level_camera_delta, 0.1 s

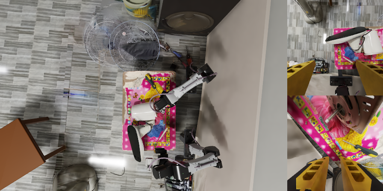R 157 1404 36, 0 100 2, -85 0 53, 25. L 71 1219 -337, -44 90 0, 3 1 100, 94. Camera 1529, 0 100 4, 100 0 0

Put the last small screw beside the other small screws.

R472487519497492502501 L500500500500500500499
